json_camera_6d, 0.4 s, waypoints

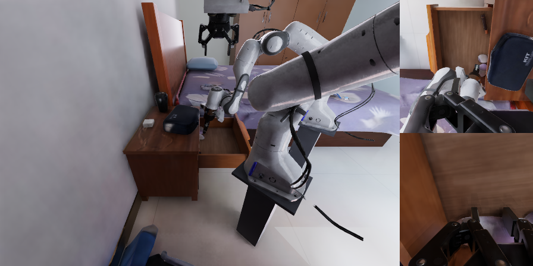R 38 -20 1173, -20 75 63, -17 60 -78, 40. L 70 -316 625, 0 73 69, -100 -1 1, 89. Camera 484, 0 -83 -55
{"right": {"position": [0.038, -0.020, 1.173], "rotation": [0.964, 0.266, -0.006, -0.171, 0.603, -0.779], "gripper": 0.040}, "left": {"position": [0.070, -0.316, 0.625], "rotation": [-0.012, 0.688, -0.726, -1.000, -0.005, 0.011], "gripper": 0.089}}

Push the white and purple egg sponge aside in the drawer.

{"right": {"position": [0.067, -0.046, 1.148], "rotation": [0.956, 0.294, 0.008, -0.180, 0.608, -0.773], "gripper": 0.040}, "left": {"position": [0.070, -0.316, 0.625], "rotation": [-0.011, 0.688, -0.726, -1.000, -0.005, 0.011], "gripper": 0.089}}
